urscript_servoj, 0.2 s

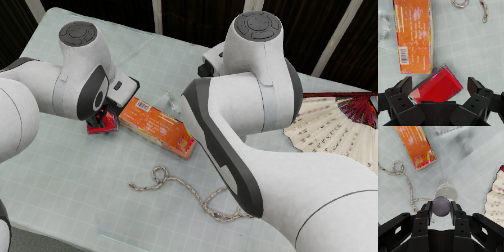R joints -3 10 30 -113 -6 122 -70, 532 8 262, 1 1 -100, 82 -57 0, 28. L joints 17 6 -9 -136 2 143 62, 504 316 149, 1 1 -100, -98 20 -1, 85. Camera 160 -18 1028, 38 13 -91, 33 -94 0
servoj([-0.0532, 0.1814, 0.5307, -1.9717, -0.1015, 2.1352, -1.2227]) # right
rq_move(170) # right
servoj([0.2904, 0.1091, -0.1573, -2.3736, 0.0396, 2.4918, 1.0891]) # left
rq_move(0) # left

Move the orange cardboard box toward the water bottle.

servoj([0.0129, 0.2660, 0.5380, -1.8689, -0.1537, 2.0964, -1.1224]) # right
rq_move(255) # right
servoj([0.3300, 0.0114, -0.1311, -2.4255, -0.0069, 2.4308, 1.1859]) # left
